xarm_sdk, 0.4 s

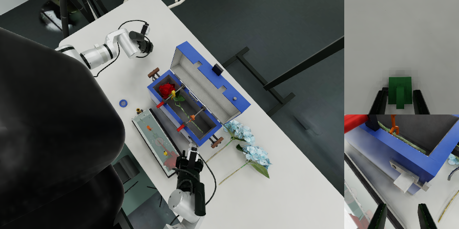R 255 -188 139, 50 50 -70, 71 -71 0, 43. L 425 459 49, 48 30 -82, 54 -84 1, 36. Camera 202 -124 894, 12 18 -98, 82 -58 0
right.set_servo_cartesian([255.5, -188.3, 138.5, 179.7, -45.2, 45.2])
right.set_gripper_position(415)
left.set_servo_cartesian([424.8, 459.3, 49.1, 179.5, -34.9, 33.0])
left.set_gripper_position(345)

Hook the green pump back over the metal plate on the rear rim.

right.set_servo_cartesian([255.6, -188.3, 138.5, 179.6, -45.3, 45.3])
right.set_gripper_position(424)
left.set_servo_cartesian([424.9, 458.6, 43.4, 179.8, -35.1, 32.5])
left.set_gripper_position(0)
